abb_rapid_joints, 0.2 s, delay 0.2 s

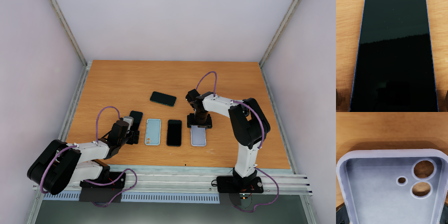R joints 30 109 69 -50 0 32, 281 -134 17, 0 -1 -100, -1 -100 1, 75. L joints -27 68 8 14 -12 -12, 249 223 15, 70 -12 -70, -17 -99 0, 91. Camera -197 4 928, 53 2 -85, 3 -100 0
T_ROB_R: MoveAbsJ [30.4,108.7,68.6,-49.9,0.2,32.1], vmax, fine, tool0;
T_ROB_R: g_MoveTo 75.3;
T_ROB_L: MoveAbsJ [-26.6,67.7,7.9,13.6,-11.8,-11.8], vmax, fine, tool0;
T_ROB_L: g_MoveTo 91.4;

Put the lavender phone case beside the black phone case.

T_ROB_R: MoveAbsJ [30.4,108.8,68.6,-49.5,0.2,32.3], vmax, fine, tool0;
T_ROB_R: g_MoveTo 70.7;
T_ROB_L: g_MoveTo 89.1;
